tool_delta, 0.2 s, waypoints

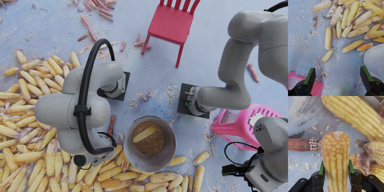R -325 1074 -168, 1 100 4, -14 4 -99, 47. L 389 642 -221, -10 89 -44, -98 -1 20, 91. Camera 1145, 0 98 20, 100 0 0

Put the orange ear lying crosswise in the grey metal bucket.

R506501479504502501460
